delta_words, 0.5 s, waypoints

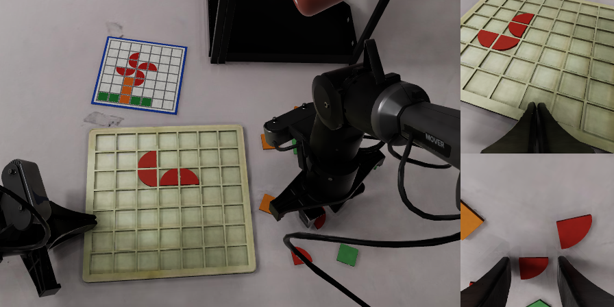R 188 685 273, 8 99 -14, 87 0 50, 37. L -121 687 242, 77 55 32, 40 -2 -92, 0. Camera 702, 9 89 45, 100 -10 0

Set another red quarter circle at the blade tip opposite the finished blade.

R right 3 down 7 near 4 tipnear 2 tipright 1 close 23 L left 13 down 24 near 13 tipnear 4 tipleft 5
